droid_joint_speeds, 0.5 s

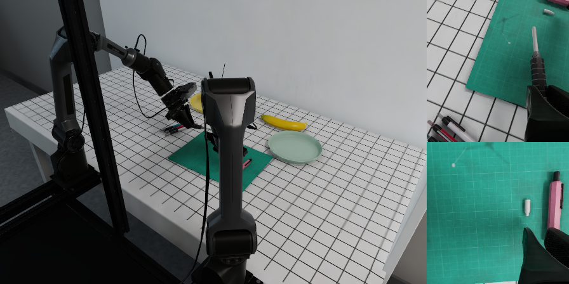R joints 44 107 -68 -19 43 55, 316 -62 51, 32 2 -95, 3 -100 -1, 19. L joints -9 99 -58 -47 43 92, 344 130 88, 20 -58 -79, -93 -37 4, 13. Camera -351 -530 668, 64 51 -56, 63 -78 1

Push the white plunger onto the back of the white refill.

[0.00, 0.01, -0.03, 0.01, 0.02, -0.01, 0.82, 0.00, 0.00, -0.01, 0.00, 0.01, -0.01, 1.00]
